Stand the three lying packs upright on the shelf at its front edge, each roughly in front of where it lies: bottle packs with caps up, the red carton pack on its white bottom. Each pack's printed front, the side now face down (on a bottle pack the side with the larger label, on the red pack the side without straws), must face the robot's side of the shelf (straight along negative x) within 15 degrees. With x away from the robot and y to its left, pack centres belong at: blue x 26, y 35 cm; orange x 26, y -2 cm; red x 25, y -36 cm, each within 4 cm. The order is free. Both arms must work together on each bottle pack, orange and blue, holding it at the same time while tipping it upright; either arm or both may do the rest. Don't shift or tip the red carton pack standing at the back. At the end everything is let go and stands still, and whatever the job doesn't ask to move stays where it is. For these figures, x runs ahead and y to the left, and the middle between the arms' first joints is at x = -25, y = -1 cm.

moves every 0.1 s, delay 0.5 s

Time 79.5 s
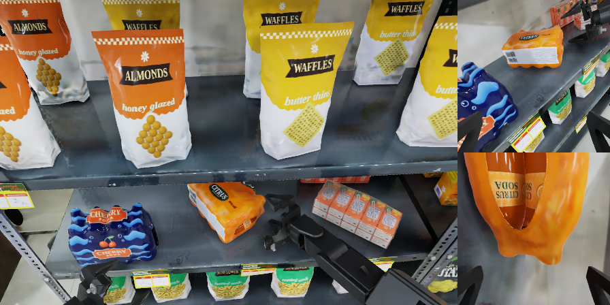C543 R525702402440523576485403518099e601667308 L443677336552529581577525442099e388662227

R496507497
R496507497
R496507497
R496507497
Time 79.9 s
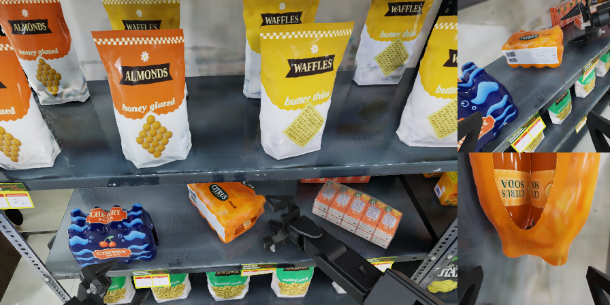C543 R525703402440523577485403518099e600668308 L443677336552529581577525442099e388662227

R496505498
R498503499
hold
hold
hold
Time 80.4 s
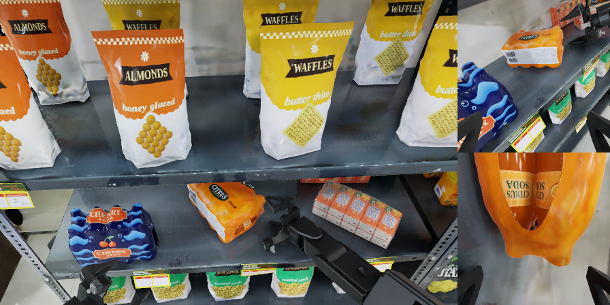C543 R525705402440523576485403518099e600668308 L443677336552529581577525442099e388662227

R499502500
R499505500
R499505499
R500505499
R500505498
R500505498
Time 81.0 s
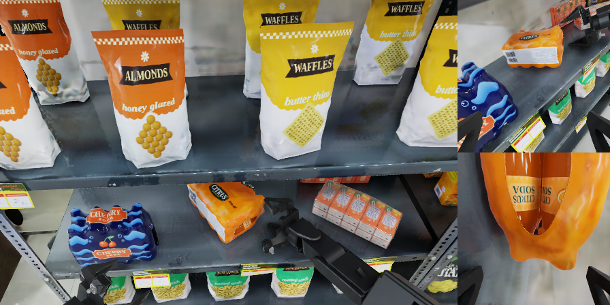C543 R525706402440524576485403518099e599668308 L443677336552529581577525442099e388662227

R500505498
R500505498
R500504499
R500504498
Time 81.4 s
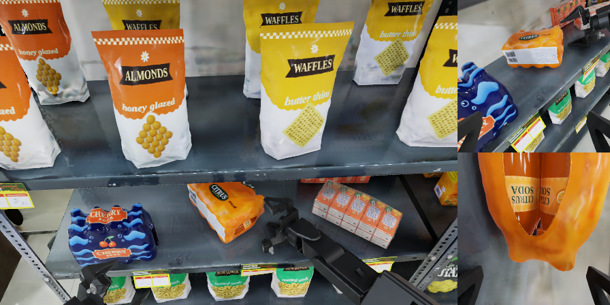C543 R524705402440523576485403517099e599669308 L443677336552529581577525442099e388662227

R500504499
R500504499
R500504498
R500504499
R500504499
R500498499
R500492499
R498493502
R497494508
R496495512
R495496515501500500500
R495496514
R497496512
R500500500
